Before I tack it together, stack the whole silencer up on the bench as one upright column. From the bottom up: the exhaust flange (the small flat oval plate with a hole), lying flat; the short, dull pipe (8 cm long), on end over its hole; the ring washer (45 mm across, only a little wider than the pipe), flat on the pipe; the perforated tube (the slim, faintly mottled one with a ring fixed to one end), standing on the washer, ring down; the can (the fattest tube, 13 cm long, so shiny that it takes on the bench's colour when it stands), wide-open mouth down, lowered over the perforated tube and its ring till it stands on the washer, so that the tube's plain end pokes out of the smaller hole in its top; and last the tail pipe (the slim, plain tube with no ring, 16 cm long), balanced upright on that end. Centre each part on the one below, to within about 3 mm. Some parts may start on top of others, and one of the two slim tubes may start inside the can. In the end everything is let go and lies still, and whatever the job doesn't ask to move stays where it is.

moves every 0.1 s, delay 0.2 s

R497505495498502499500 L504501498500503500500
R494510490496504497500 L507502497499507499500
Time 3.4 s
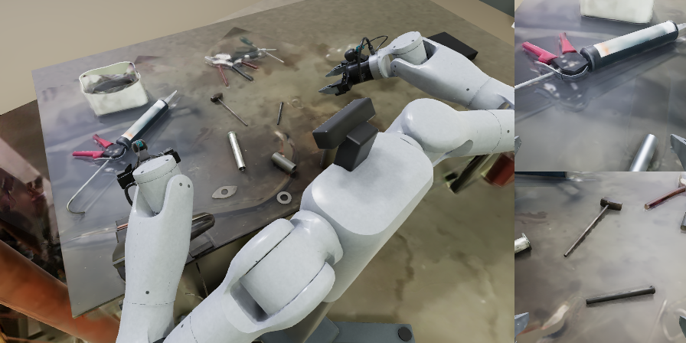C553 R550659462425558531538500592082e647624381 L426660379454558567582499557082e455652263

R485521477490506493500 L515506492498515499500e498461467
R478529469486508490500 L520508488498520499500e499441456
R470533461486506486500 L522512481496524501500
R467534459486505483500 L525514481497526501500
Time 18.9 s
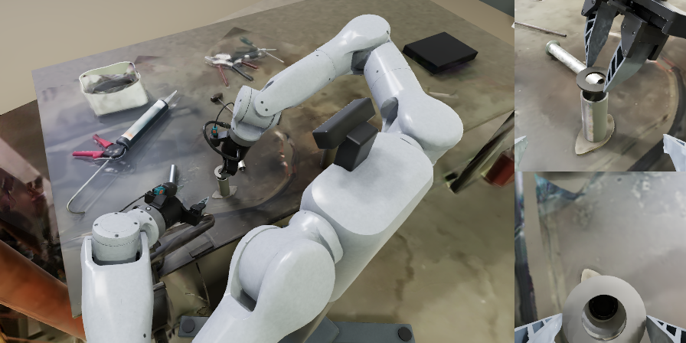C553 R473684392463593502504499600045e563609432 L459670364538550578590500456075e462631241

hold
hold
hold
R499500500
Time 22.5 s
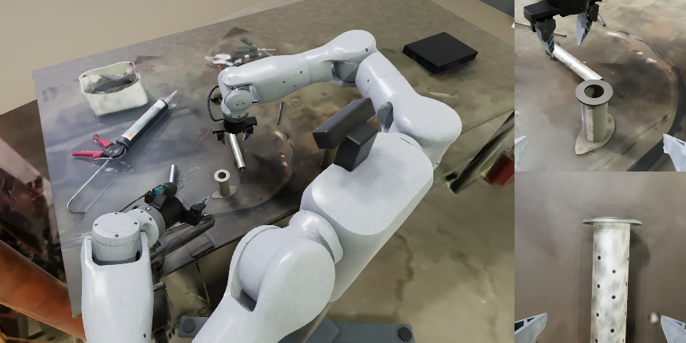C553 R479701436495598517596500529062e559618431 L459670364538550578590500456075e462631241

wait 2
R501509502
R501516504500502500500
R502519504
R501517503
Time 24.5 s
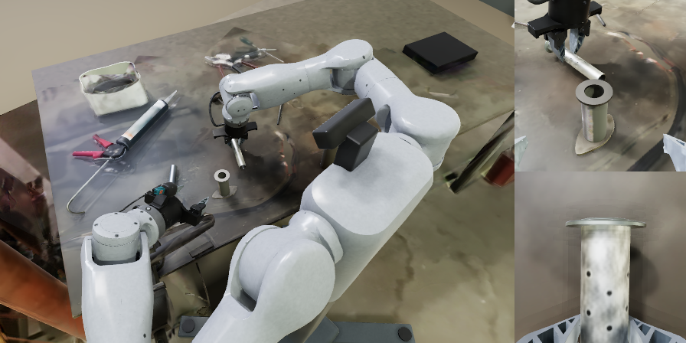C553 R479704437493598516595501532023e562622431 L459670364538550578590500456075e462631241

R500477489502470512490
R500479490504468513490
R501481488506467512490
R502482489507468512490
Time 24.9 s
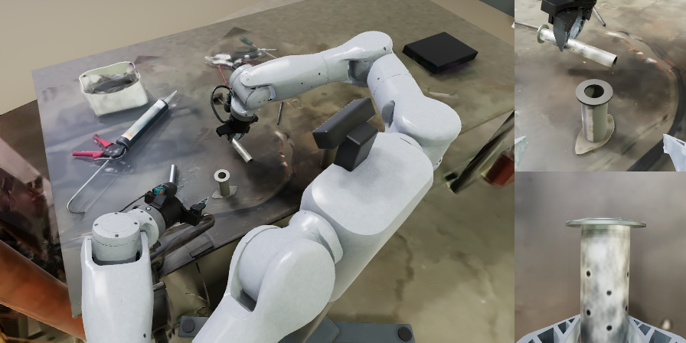C553 R477695431471595511570514570023e573619433 L459670364538550578590500456075e462631241

R501484487509468512490
R501485488511468512490
R501488487513468511490
R501488488515469512490
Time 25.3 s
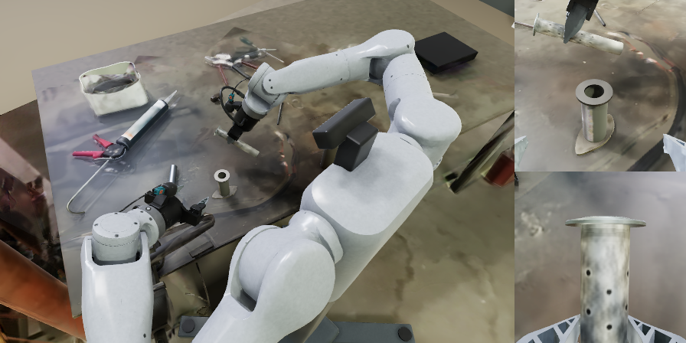C553 R476688426450586504525510596023e585618433 L459670364538550578590500456075e462631241

R501490487517470512490
R501490488518471512490
R500489487520471513490
R499489488522472513490
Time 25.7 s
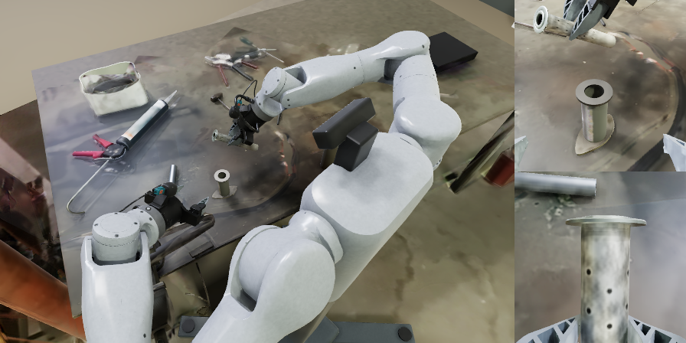C553 R475683420434575498480485597023e593618432 L459670364538550578590500456075e462631241

R499490488524473513490
R498490488525474513490
R499491487526476513490
R498491487528477514490
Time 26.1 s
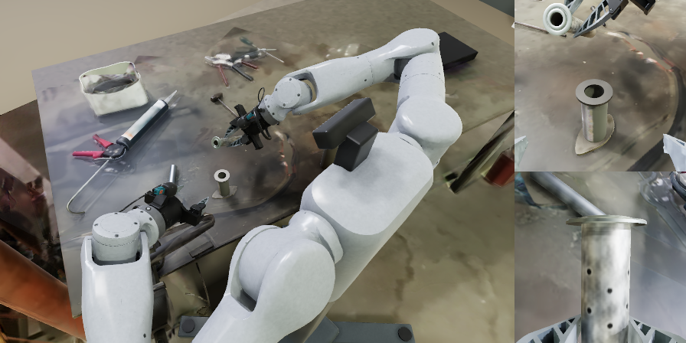C553 R474679415422563493451447569023e597616431 L459670364538550578590500456075e462631241

R498492487529478514490
R498492487530479514490
R498492486531481513490
R498492486532483513490
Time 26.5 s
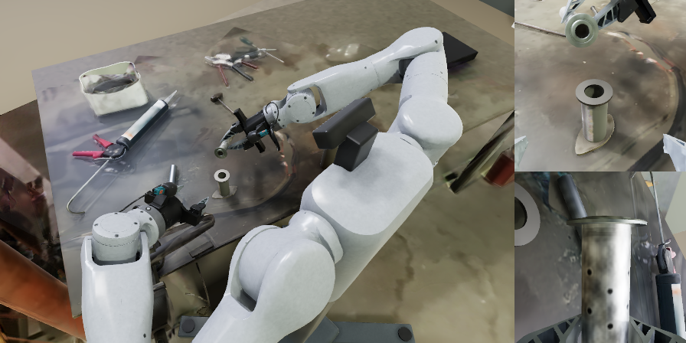C553 R472675410413549490450416520023e599615430 L459670364538550578590500456075e462631241

R498492485534484514490
R498493484534485513490
R498493484535487512490
R497492484536489512490
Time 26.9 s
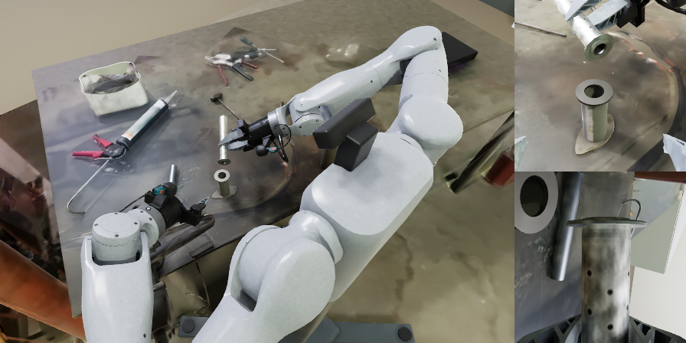C553 R472672404407536490469411465023e598614431 L459670364538550578590500456075e462631241

R497493483537491511490
R497494483538492511490e482498504
R497493482538493510490e478497504
R498495482537495509490
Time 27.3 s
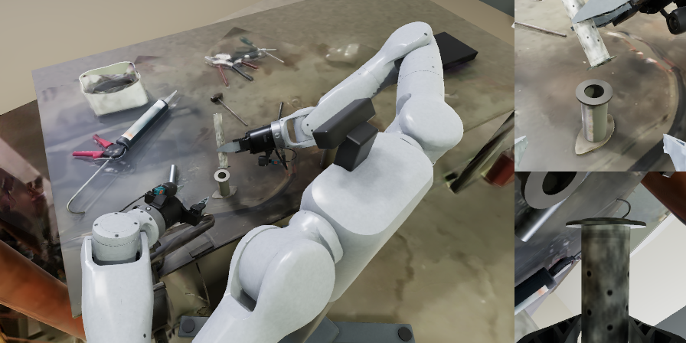C553 R470668399403524495490442419023e592612432 L459670364538550578590500456075e462631241

R499497482535496507490
R498499483532497506490
R499507487520498503490
R500515490510498501490
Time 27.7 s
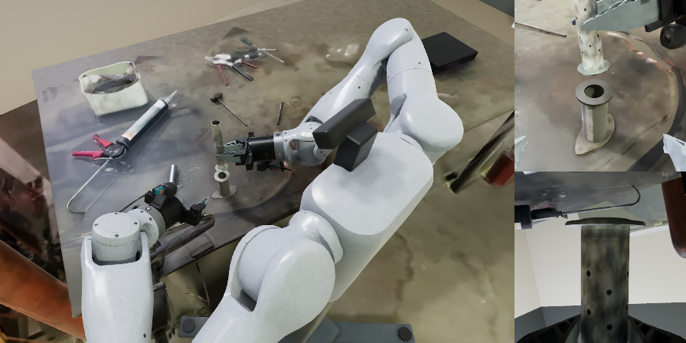C553 R469666394401513501498491400023e582611433 L459670364538550578590500456075e462631241

R500515497504499500490
R500513499
R500506500
R500502500
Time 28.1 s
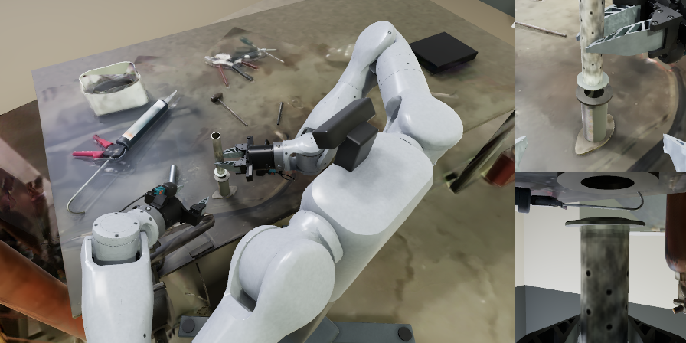C553 R469671392401512500500500400023e576613433 L459670364538550578590500456075e462631241

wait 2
R501501500
R501502500
R501505500
R501507500
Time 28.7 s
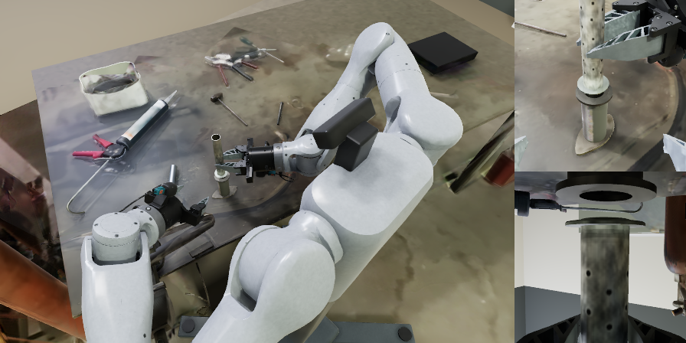C553 R470672392401512500500500400023e576614433 L459670364538550578590500456075e462631241

R501507500
R500505500
R500502500
hold
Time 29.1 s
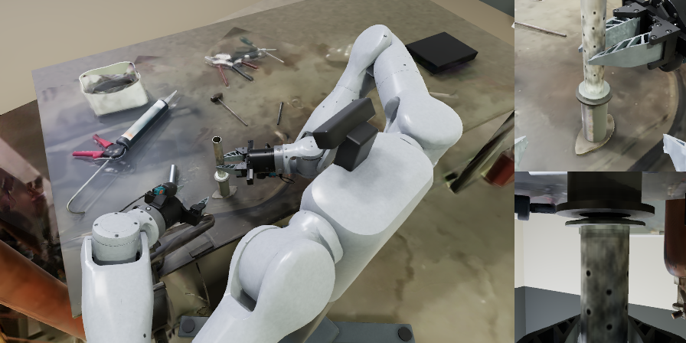C553 R470674392401512500500500400023e575615433 L459670364538550578590500456075e462631241

hold
hold
R500500500500500500521 L495502504497498500500
R500500500500500500521 L490504508493496500500
R505500500500500500515 L481511517486491500494
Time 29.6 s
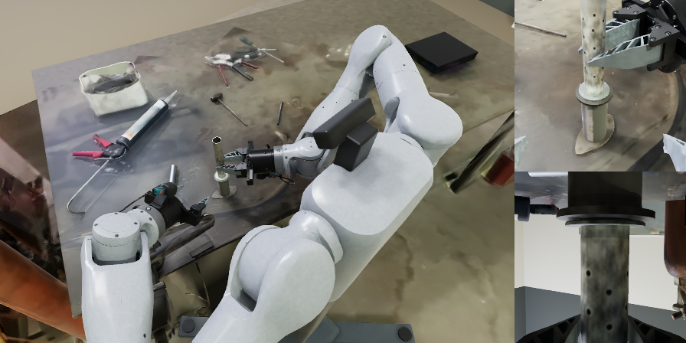C553 R470674392401512500500500400027e575615433 L459670364537551578590499457075e459626244

R510499500 L473518525481487501494
R520497503498501499500 L470528529476487503493
R528494506495501499500 L471536531473487505500
R529489516482501498500 L475538537474488506495
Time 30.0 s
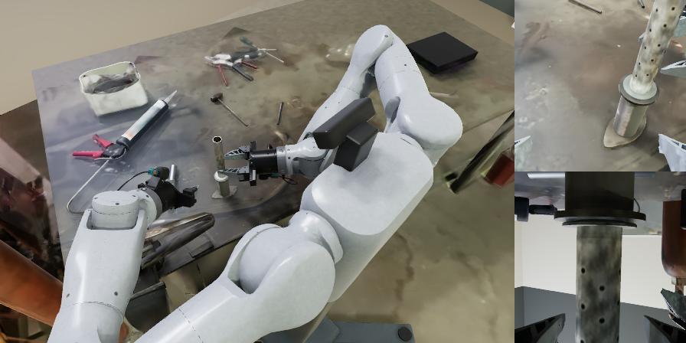C553 R474674391401513499500499400042e581614433 L448675375524567570597490477068e448605261

R527485527470502497500 L476537540476488506500
R526477536461505497506 L476535541479489507500
R527474539455506496506 L476533541481489507500
R531470538452508496507e598536440 L483530533487493505500
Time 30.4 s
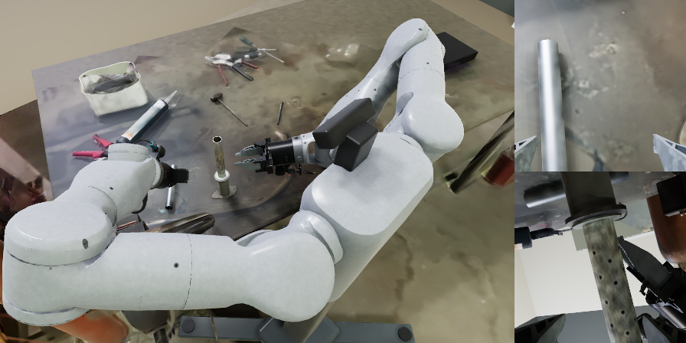C553 R485672397402519493499460409044e603613427 L437690390506589546600494500063e442590294

R534469539453510497500 L490528525493497504500
R542473535450512496506e567560418 L495523512496498502500
R546475531451513496500e547550422 L500515507
R549475525452514497506 L501507503
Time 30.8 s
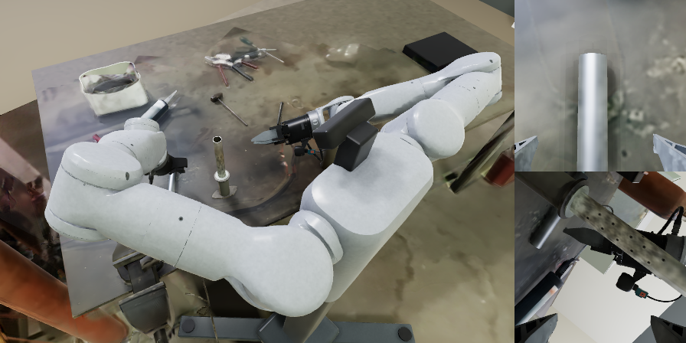C553 R500665408404524486483411458052e633623405 L431700400497594534600500508063e443593314

R554483522453514496505 L501502502
R558493516453514495507 Le503495504
R562500513453513495505 Le503495505
R565509509454512496507
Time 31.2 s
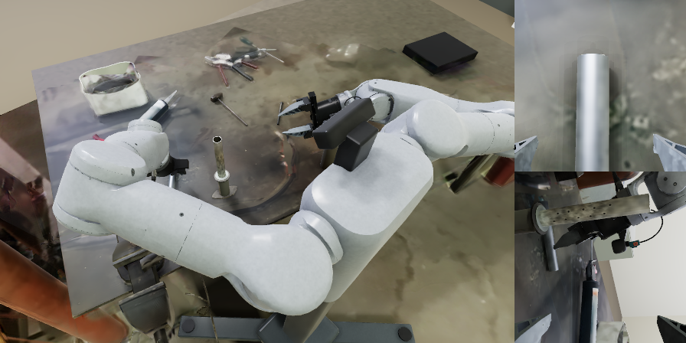C553 R520656415403520487477408531060e645629381 L432702400498594534600499508063e443594317

R566516508455513497505
R564525506459512498507
R562532505462510500505
R555542505466508502507e499495505
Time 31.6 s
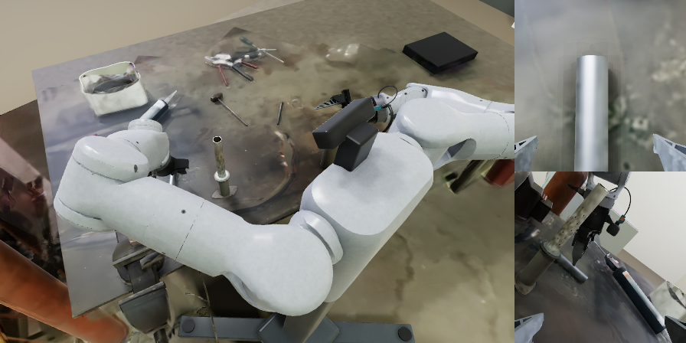C553 R545660417401514491485446583068e649618369 L431702400497594534600500508063e443594318

R548549504469506502505e499513513
R535548507476505505506
R527551508481504506500
R507540506488501504500e494534519
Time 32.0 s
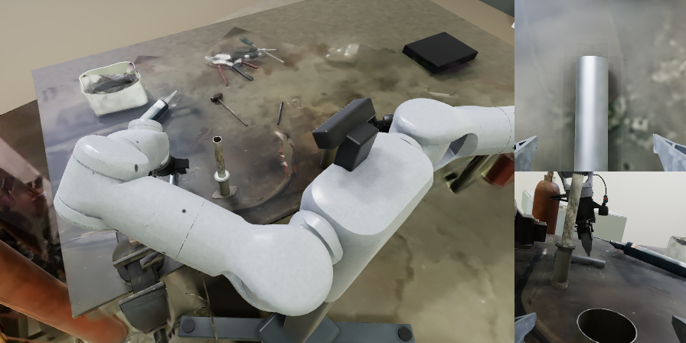C553 R565677419400505496495488599076e649618372 L431702400497594534600500508063e444594318

R491527505494500502500e495534504
R485507506498501503500 Le503496503
R487501503 Le503495504
R492498501e500510491
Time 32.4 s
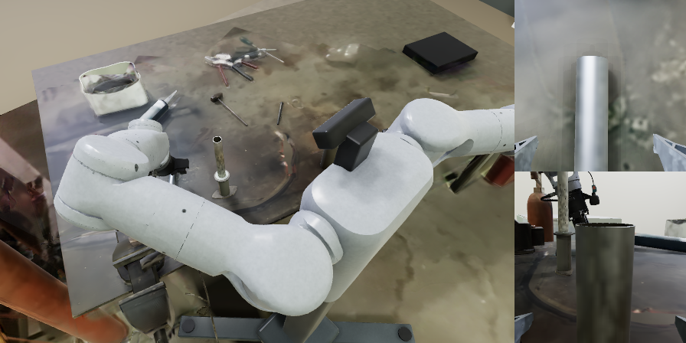C553 R565689420400501497497501600077e647627378 L432702401498594534600499508063e444593318

R496499501e501510490
R499497504
R500498502
hold
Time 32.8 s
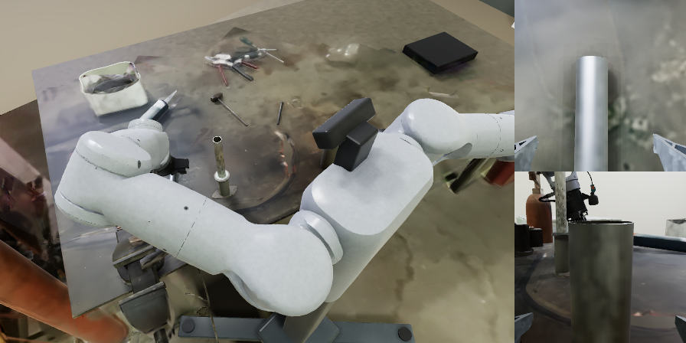C553 R563689420400500496496501600077e647630377 L431702400497594534600500508063e444593319

hold
hold
hold
R494500499 L498507501500501500500
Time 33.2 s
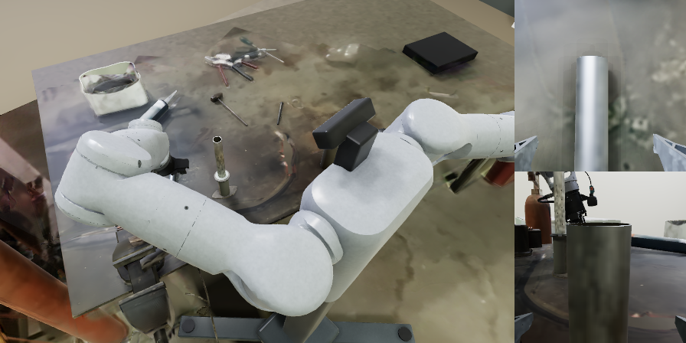C553 R563689420400500497497500600077e647630376 L431702400497594534600500508063e444593320

R487500497 L497515502500502500500
R481499496e499515488 L498519502
R479499496e498519486 L499518503
R482496501501502502483 L500512503500501500478
R485498500501501502483 L501507501500501500478
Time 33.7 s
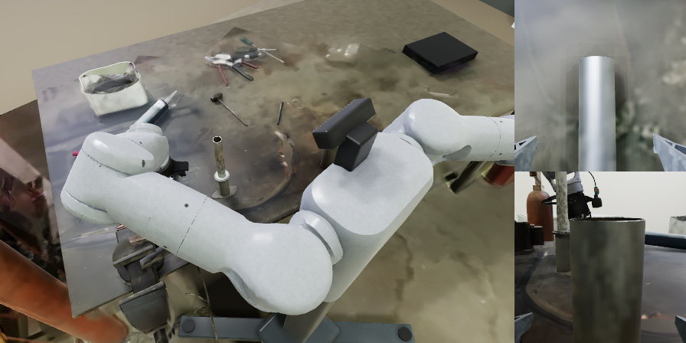C553 R557689419400501496496501600077e646633375 L430708402498594534600500507063e444596322

R491499499500500501460 L501503500500500500460e504498506
R495499500500499500466e498509493 L500502500500500500467e504496507
R498500500500499500479e499508492 L499501499499500501480
R499499501501501501489 L500501500500500500489
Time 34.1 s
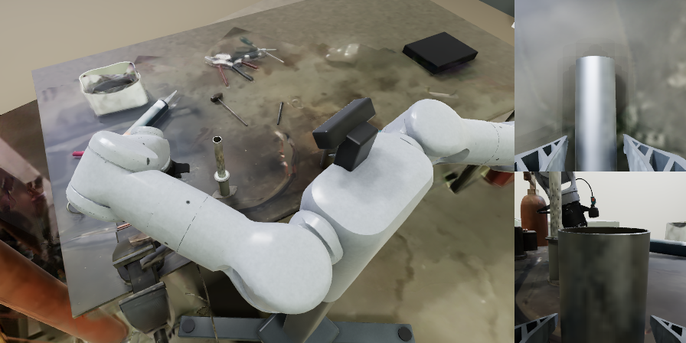C553 R553689419400501496496500600041e646636373 L431709402498594534600500506022e445597324

R499500501500501500489 L500501500500500500489
R499499500500500500489 L500501499500500500489
hold
hold
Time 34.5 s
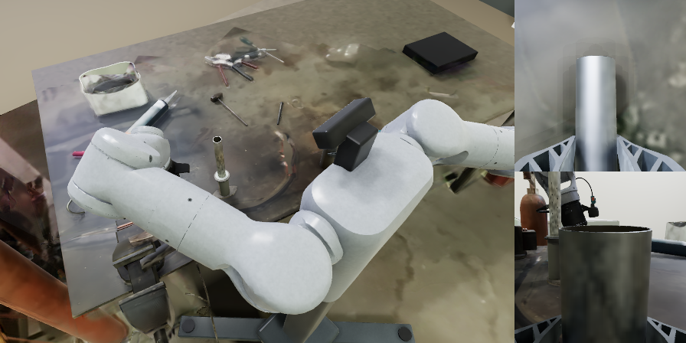C553 R553689419400500497497500600041e646637371 L430709402498594534600500506022e445596324

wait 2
R500496500 L500496499
R500492500 L500492500
R494482499504499499490 L503480500501504502490
R488474498508499497490 L506470499502508504490
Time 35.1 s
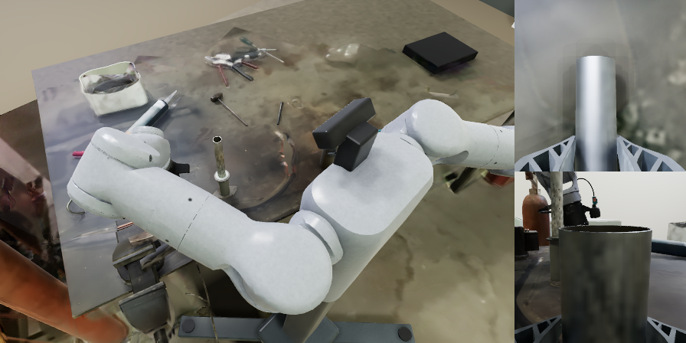C553 R552687419400500496496500600041e646636371 L431709402498594534600500506022e446594323

R471468494519495495490e503494492 L514461496505518509490
R458467490528492494490e500501497 L521457492508528513490
R449461491534490498490 L523457486508533516490
R446460491537488500490 L519460483508534517490
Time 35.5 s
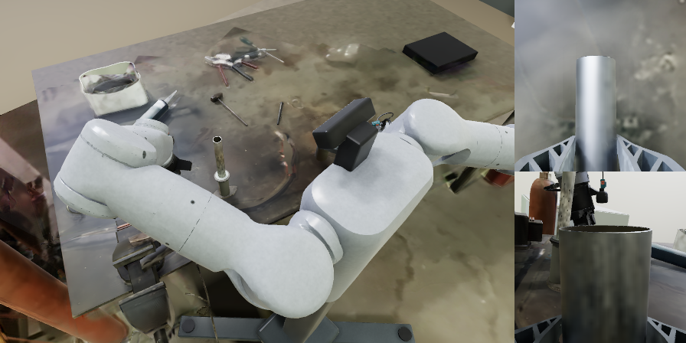C553 R542677417401510491489475596041e646635370 L436695400496591540597513480022e448584317

R444459491539487503490 L516463481508535518490
R444458490540487506490 L512465479508535518490
R446460489540487508490 L508468477509534519490
R447460488541487510490 L504470476509533520490
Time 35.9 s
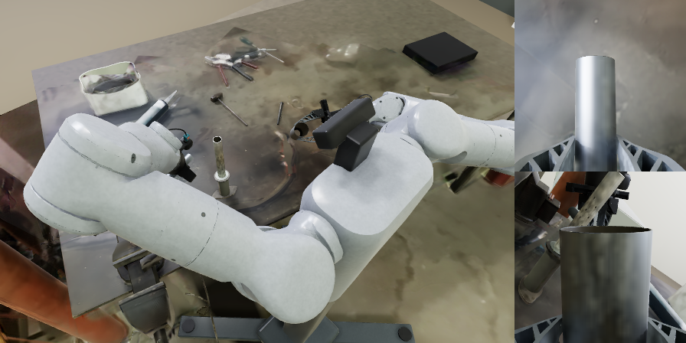C553 R520662414403516483476429566041e643639380 L443681393497585553568541439022e452572303

R450462487542488512490 L502473476509532520490
R453465486542489513490 L500473476511532521490
R457468485541490514490 L499475475511531522490
R460470484542490514490e474452553 L499477475512529522490
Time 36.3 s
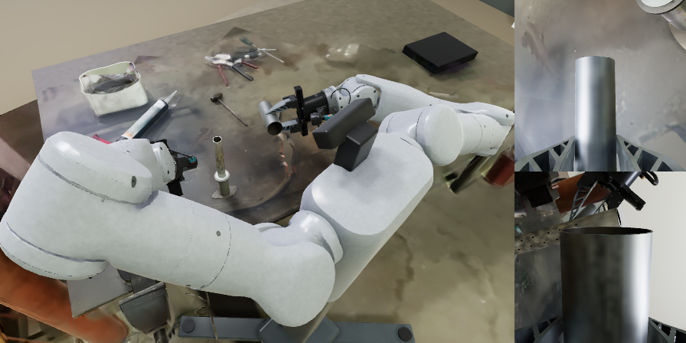C553 R500649410404514477484402510041e635638398 L444670383502576565515564425022e458565288

R464473483542492514490e473474540 L498477477513528523490
R468478483544493513490 L498479476513527524490
R468472483544494518490 L497479477514525526490
R467467480543494521490 L497480477515524526490
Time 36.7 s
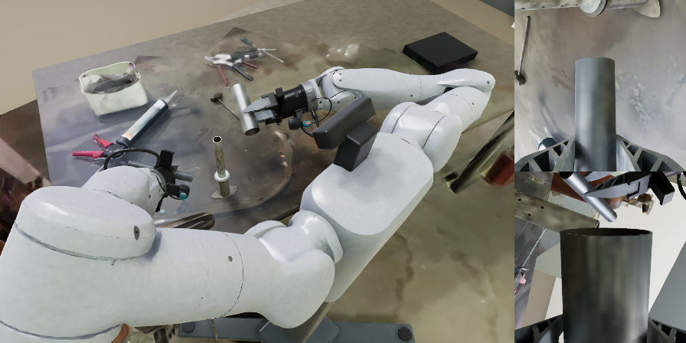C553 R486642404404513473502412452041e625634413 L445662373509565575459571443022e462565273

R472472478540496519490 L498481478515523527490
R475478477540497518490 L498482479516522529490e512507473
R480484477537497516490 L500482480516520530490e512507477
R483488478534498515490 L500482480517519530490
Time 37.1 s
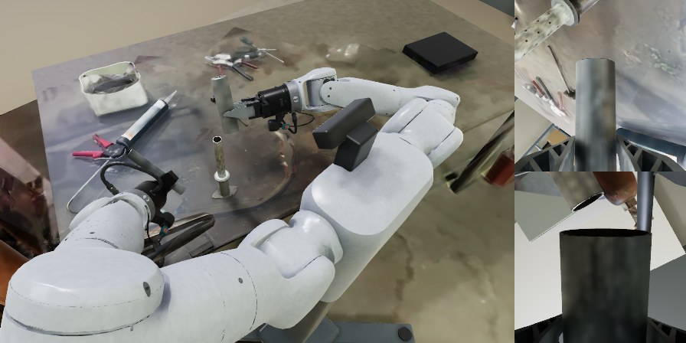C553 R475633397404505474522462410041e613647416 L445655363514553584418553480022e467566262

R489499485522499510490 L502484482516517530490
R494509490511499505490 L501486483516514529490
R497512496504499502490 L501490488512509521490
R499511498 L499494493507505513490
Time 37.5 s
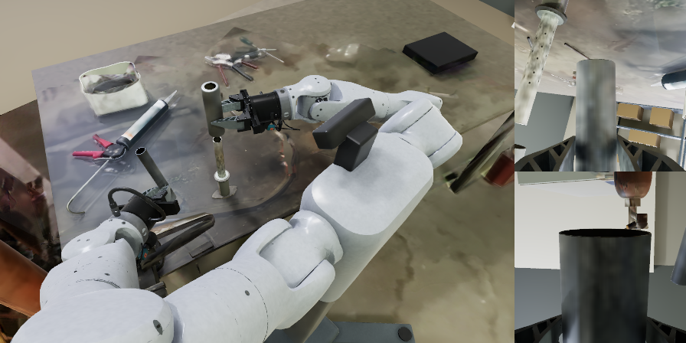C553 R470632391404500473527500404041e607651417 L446648356517538591402512513022e471568255

R499506500 L499496497503502507490
R500503500 L498498500
L499498500
L499498501
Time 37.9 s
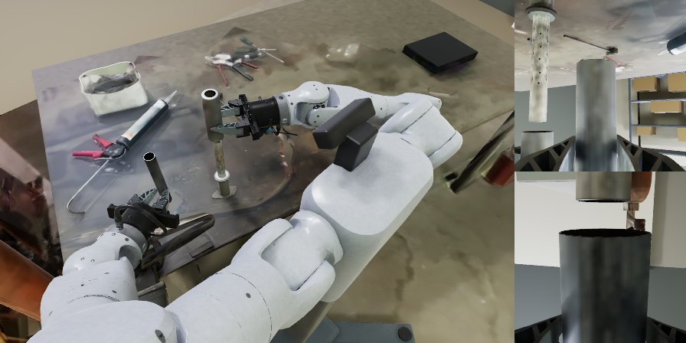C553 R470634391404500473527500404041e607652417 L446647354517535592402501518022e472569254

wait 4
R500503501
R501506502500500499490
R501519502
R501529501
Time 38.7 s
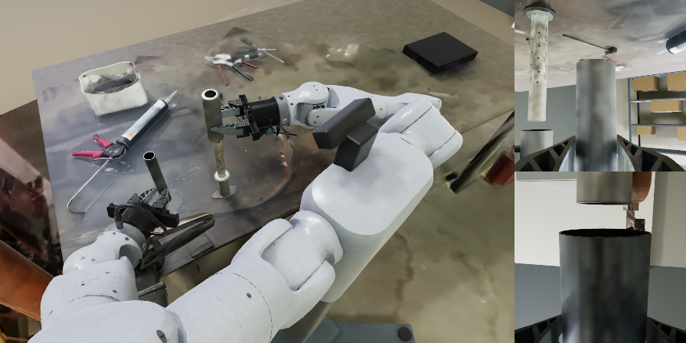C553 R470635391404500473527500404041e608652416 L446647354517535592402500518022e472569254

R501539500
R501541500
R500542499
R500541499
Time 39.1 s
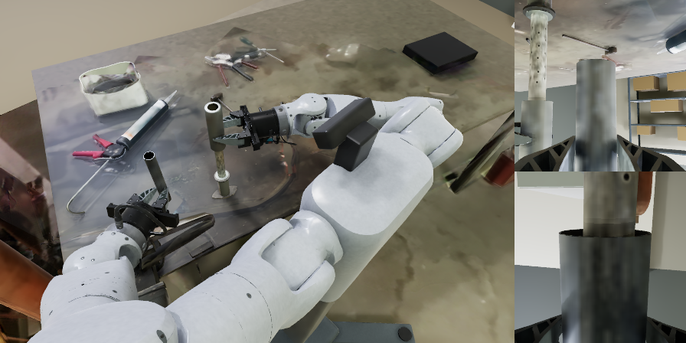C553 R470648392404500473527501404041e610653414 L446647354517535592402500518022e472569254

R500540499
R500538499
R500526499
R500515499
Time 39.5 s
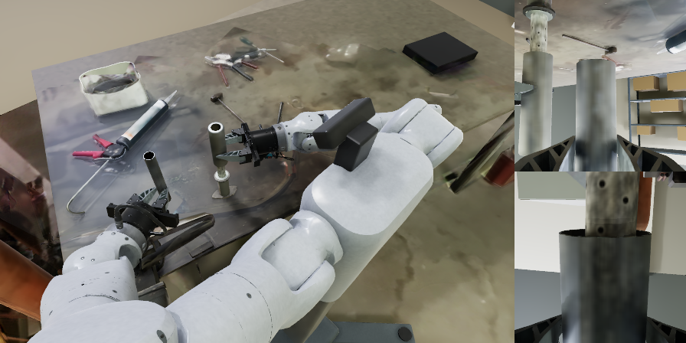C553 R470664392404500473527501404041e610657411 L446647354517535592402500518022e472569254

R499505499
R499502498
hold
hold
